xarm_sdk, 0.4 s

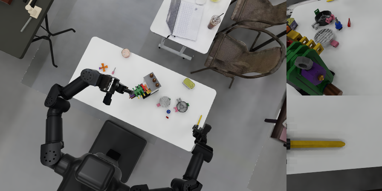R 502 -537 26, 48 2 -88, 4 -100 0, 41. L 506 70 290, 18 -61 -77, 11 79 -60, 66. Camera 423 -72 1383, 9 4 -100, 45 -89 0
right.set_servo_cartesian([501.8, -537.5, 25.9, -179.7, -28.5, 2.1])
right.set_gripper_position(325)
left.set_servo_cartesian([506.4, 69.8, 290.2, -142.2, 12.2, -178.6])
left.set_gripper_position(524)

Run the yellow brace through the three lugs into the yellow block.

right.set_servo_cartesian([506.3, -536.4, 17.8, -179.0, -28.6, 1.8])
right.set_gripper_position(44)
left.set_servo_cartesian([506.3, 69.8, 290.2, -142.3, 12.3, -178.6])
left.set_gripper_position(530)
